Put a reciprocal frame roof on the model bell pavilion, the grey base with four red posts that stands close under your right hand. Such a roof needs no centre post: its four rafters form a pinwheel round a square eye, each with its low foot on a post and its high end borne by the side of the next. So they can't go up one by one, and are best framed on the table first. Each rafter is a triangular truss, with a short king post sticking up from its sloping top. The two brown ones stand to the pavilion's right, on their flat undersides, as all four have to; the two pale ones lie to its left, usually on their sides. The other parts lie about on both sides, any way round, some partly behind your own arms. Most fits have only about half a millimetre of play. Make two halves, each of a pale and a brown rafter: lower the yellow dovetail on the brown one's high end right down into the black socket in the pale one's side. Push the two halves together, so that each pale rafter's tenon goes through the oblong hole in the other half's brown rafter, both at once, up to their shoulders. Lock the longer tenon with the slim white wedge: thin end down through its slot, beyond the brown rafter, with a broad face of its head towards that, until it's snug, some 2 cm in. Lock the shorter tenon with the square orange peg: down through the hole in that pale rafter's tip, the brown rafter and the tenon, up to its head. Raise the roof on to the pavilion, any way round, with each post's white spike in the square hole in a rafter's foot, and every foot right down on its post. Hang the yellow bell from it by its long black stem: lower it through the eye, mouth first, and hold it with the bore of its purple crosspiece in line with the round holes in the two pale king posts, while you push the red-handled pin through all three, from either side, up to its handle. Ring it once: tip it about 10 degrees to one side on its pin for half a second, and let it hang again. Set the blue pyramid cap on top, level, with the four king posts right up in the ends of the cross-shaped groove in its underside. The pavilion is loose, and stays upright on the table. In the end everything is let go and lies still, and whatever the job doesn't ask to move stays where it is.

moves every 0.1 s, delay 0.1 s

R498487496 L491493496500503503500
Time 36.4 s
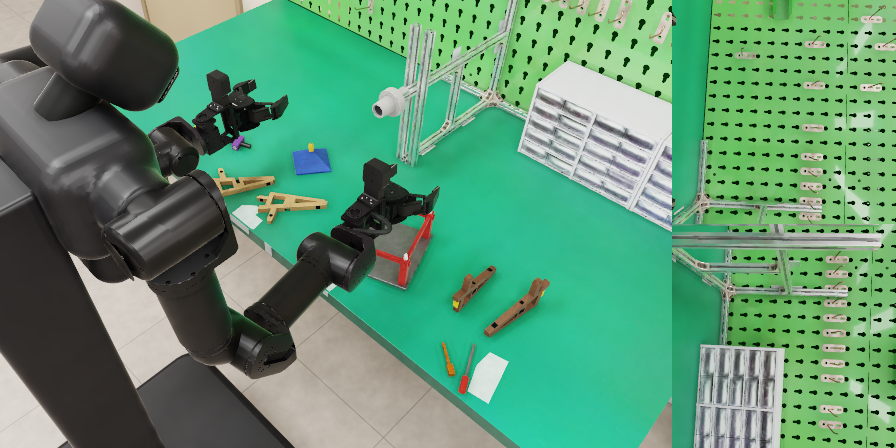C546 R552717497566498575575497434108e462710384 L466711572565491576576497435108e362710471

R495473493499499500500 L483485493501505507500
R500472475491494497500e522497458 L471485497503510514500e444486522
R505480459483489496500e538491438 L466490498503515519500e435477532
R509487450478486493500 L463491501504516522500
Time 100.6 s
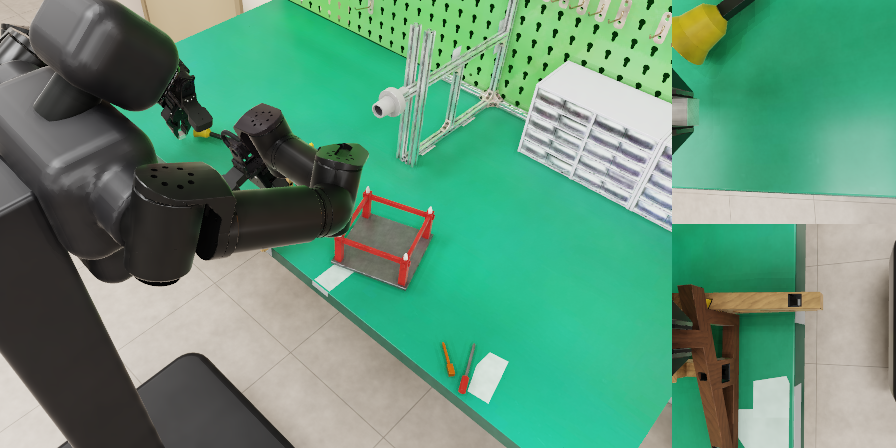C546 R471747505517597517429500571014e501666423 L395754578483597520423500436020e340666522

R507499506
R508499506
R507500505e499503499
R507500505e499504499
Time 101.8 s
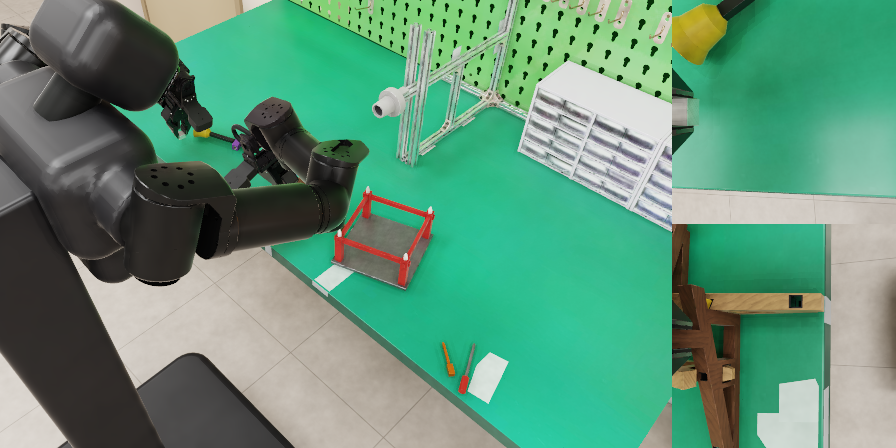C546 R476747509518597517429500571014e500666425 L395754578483597520423500436020e340666522

R502500501
R502500501
R502500501
R502500501
R502500501
R501500500
R500500499
R499500499500500500514
R499500499500499500513
R499500500500499500510
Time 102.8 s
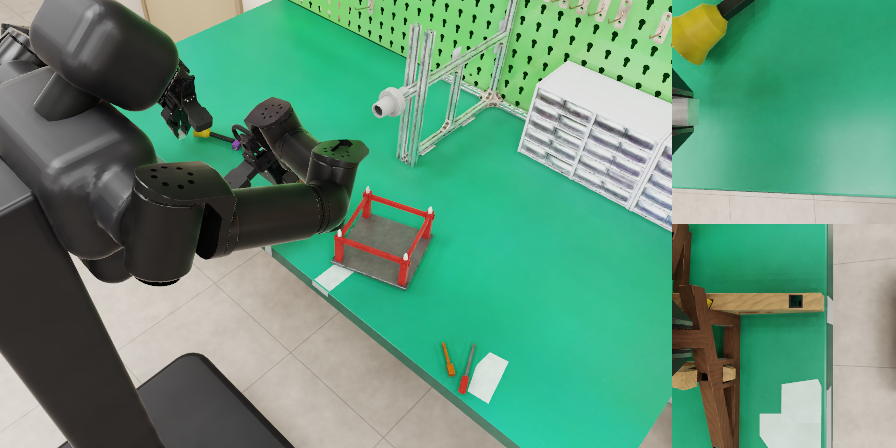C546 R476747509518597517430501571023e500666425 L395754578483597520423500436020e340666522

hold
hold
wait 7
R499491499
R498482498
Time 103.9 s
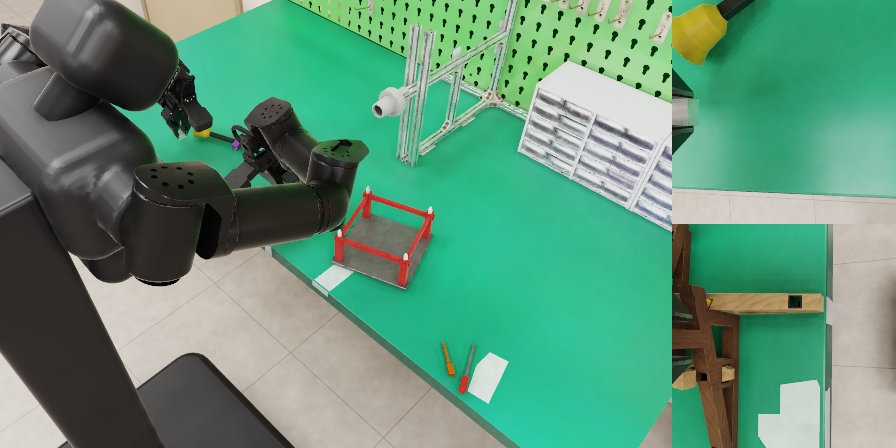C546 R476747509518597517429501570025e500665424 L395754578483597520423500436020e340666522

R500471499503499500540
R500465499506498499540
R503472501513492497540
R505482504520487496540
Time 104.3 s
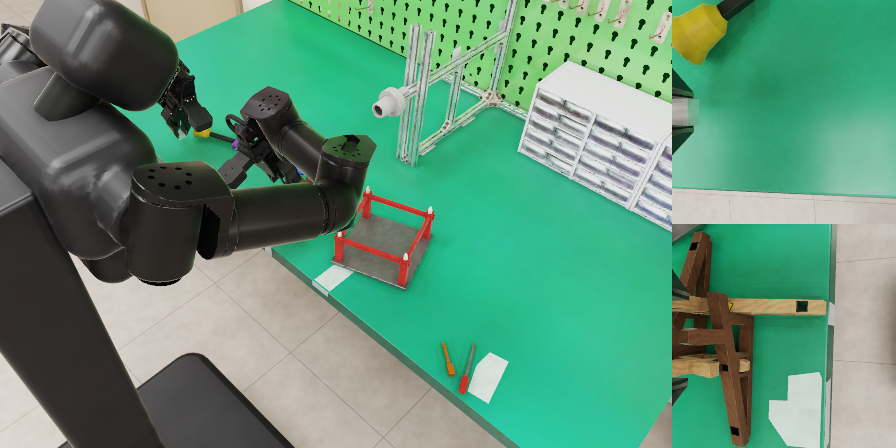C546 R474734509518594529424495565067e505662419 L395754578483597520423500436020e340666522

R508490501519485496536
R507494499517483496523
R507496499515481495509
R508498499513480495500
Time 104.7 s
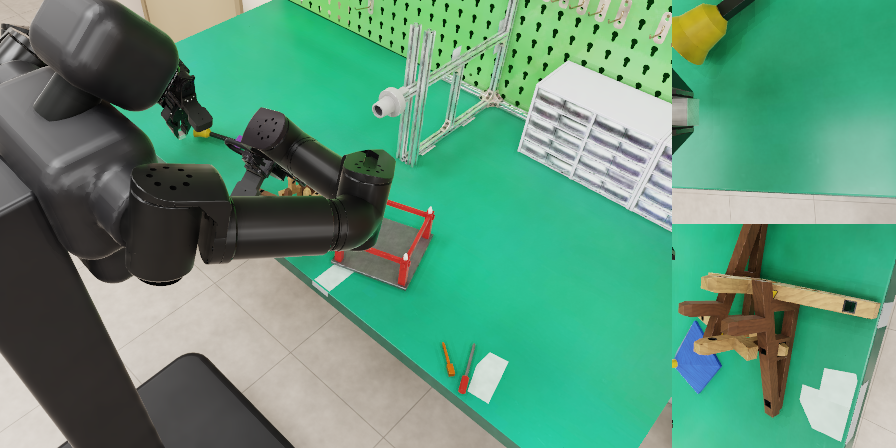C546 R476730511513582555411485543103e512661410 L395754578483597520423500436020e340666522

R508499500511479495500
R509501500509478494500
R509502501507477494500
R510503501505477493500e505492492
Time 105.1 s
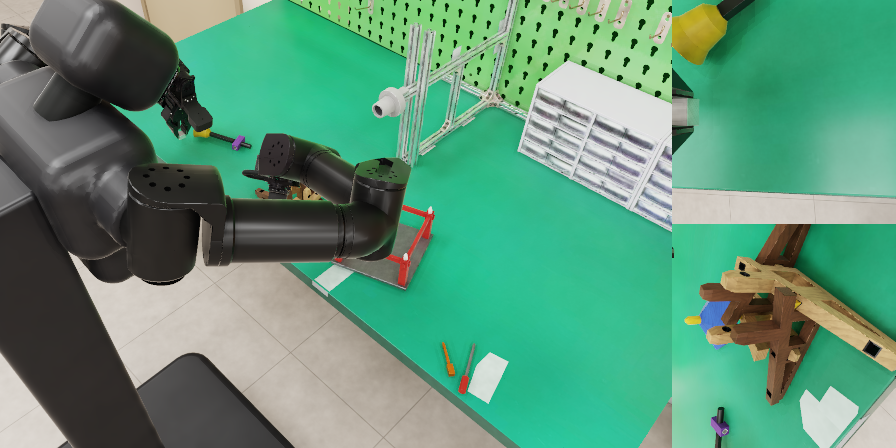C546 R476730512494571570401488503103e517657403 L395754578483597520423500436020e340666522

R512504502502476493500e503490499
R510505503500476494500
R511506504498477492500
R509508503495477492500
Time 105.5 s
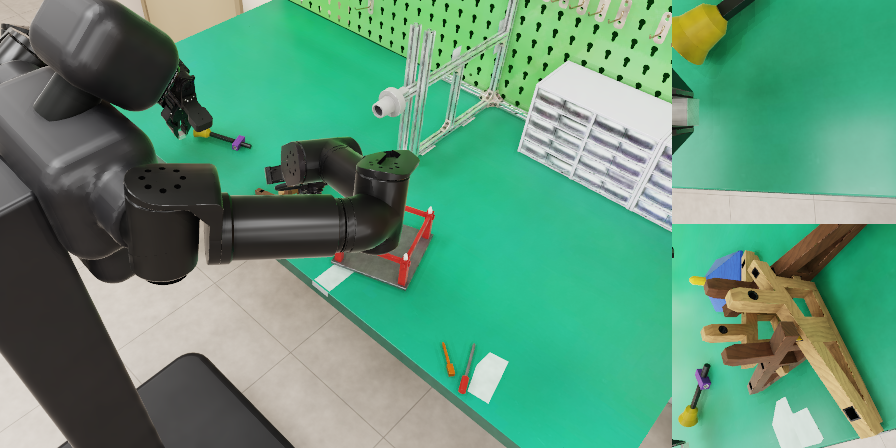C546 R478733512475572565406497466103e517652405 L395754578483597520423500436020e340666522

R509510505493478492500
R510512505491478491500
R507515504489480491500
R507516505489482491500
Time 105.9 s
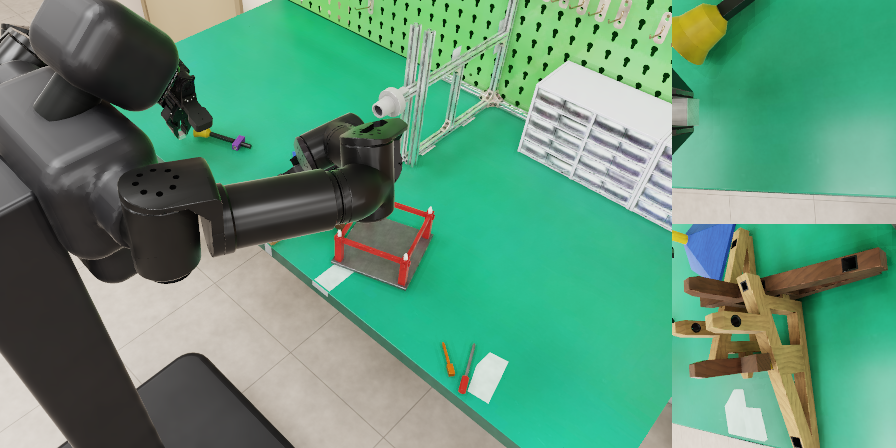C546 R481738512464583544422500437103e513647415 L395754578483597520423500436020e340666522

R505509505494490494500
R503502504499498497500
R502500501
hold
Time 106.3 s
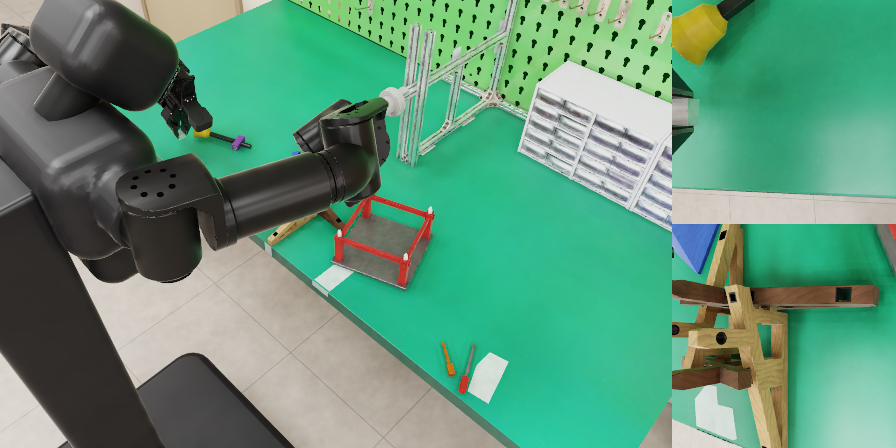C546 R482741513465587536428500430103e509646422 L395754578483597520423500436020e340666522

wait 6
R498510502
R497517504
R495516501
R495513501
R496512502
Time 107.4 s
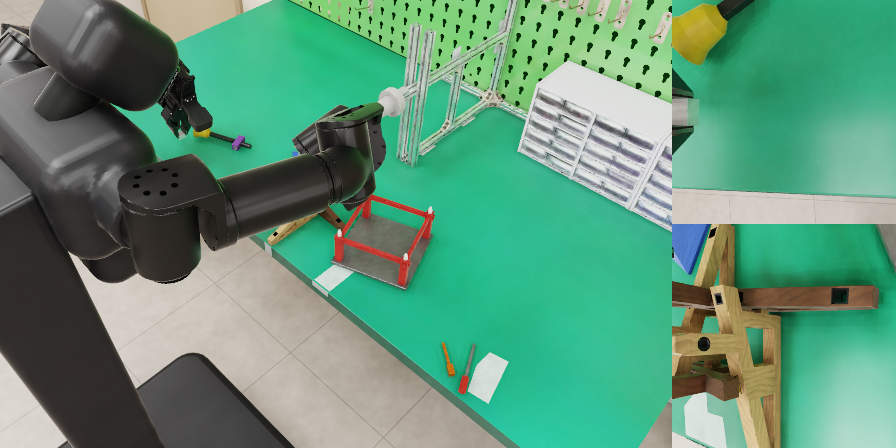C546 R481746515466587536428501430103e507649424 L395754578483597520423500436020e340666522

R496512501
R496510500e497514499
R497508500e498513498
R495506501
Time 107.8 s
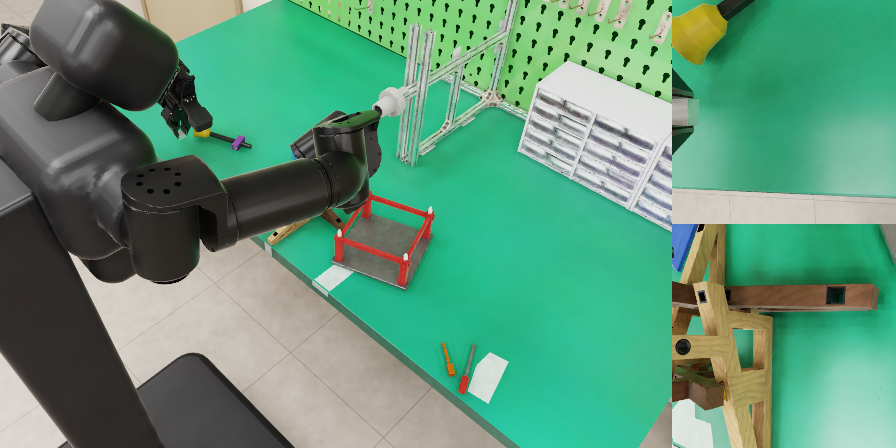C546 R480750516466587536429501430103e505652424 L395754578483597520423500436020e340666522

R497507501
R496507502
R496506501
R497503500500500501469
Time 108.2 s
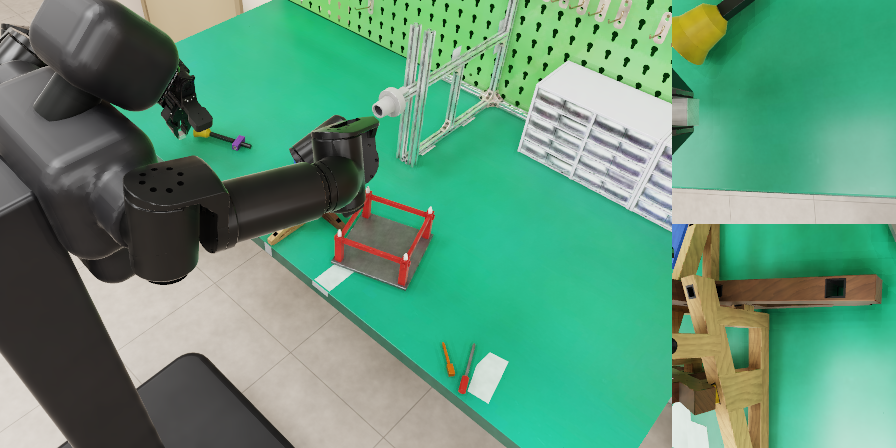C546 R480752516466587536428501430103e504655425 L395754578483597520423500436020e340666522

R498501499500500501469
R499500499500500501477
R500500499500500501494
hold
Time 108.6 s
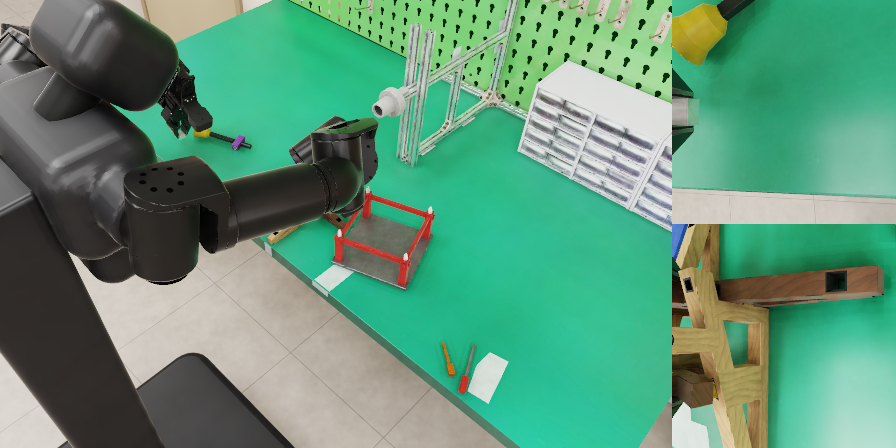C546 R479752516465586536428500430077e504655425 L395754578483597520423500436020e340666522

hold
hold
R500501499499500500506
hold
hold
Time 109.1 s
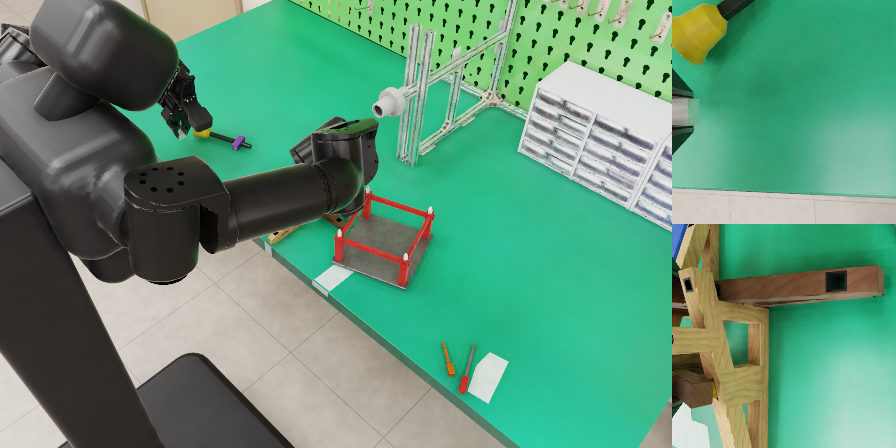C546 R479752516465586536428500430077e504655425 L395754578483597520423500436020e340666522

hold
hold
R500501500500500500516
R500501500500500500516
R500500501500500500511
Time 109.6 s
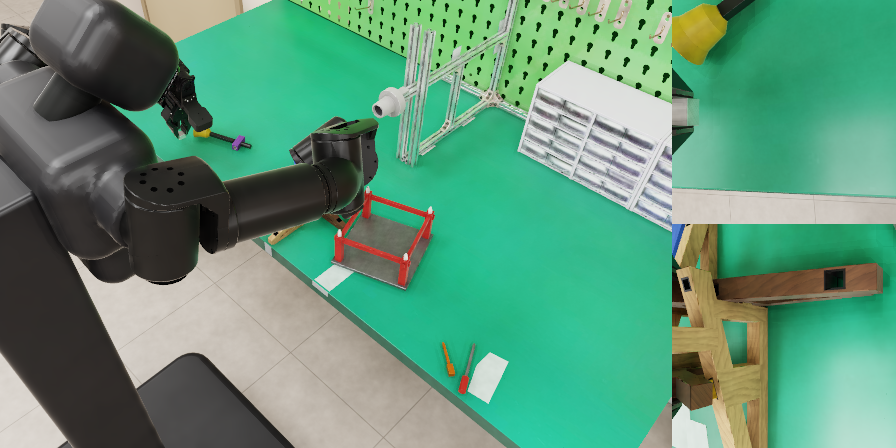C546 R479752516465587536428500430085e504655425 L395754578483597520423500436020e340666522

R499499501
hold
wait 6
R502489498 L510494491498504493490
R505480496 L519487482495507485490
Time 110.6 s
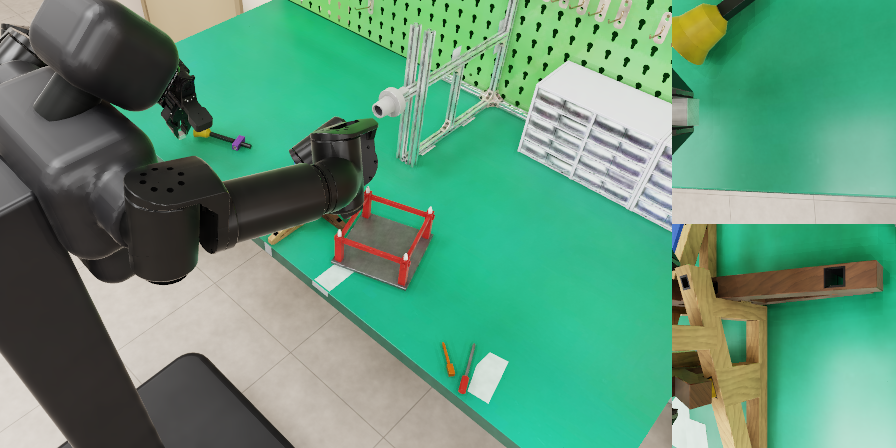C546 R479752515465587535428499430092e505654424 L398754576488597519422503438020e338664522

R510467494 L523482476494508479490
R512459492 L525482473494508477490
R516455488500504502460 L524484471493506477490
R518456484498508505460 L525486471492503476490
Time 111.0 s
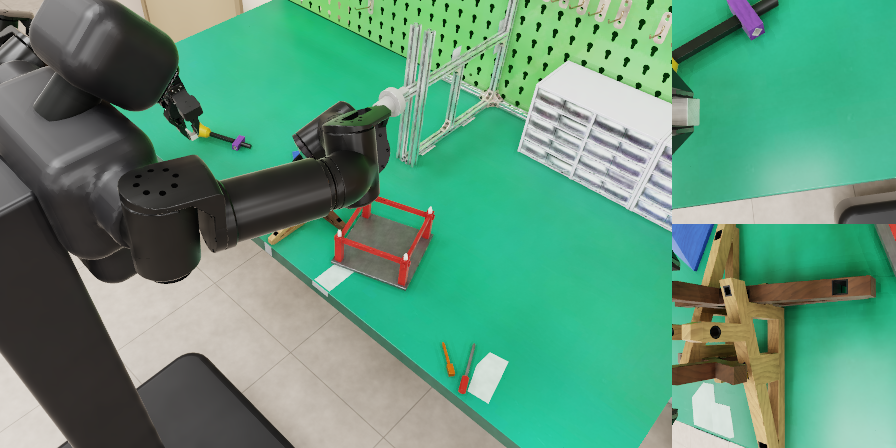C546 R482737511464586535427497432082e511646418 L410746565524597508421524444019e329655520

R523466476495515510460 L524488472492501476490
R525474472494520514470 L523489471491499477490
R527483468493523516481 L523491471490496477490
R525487468493523516491 L524493471490495477490
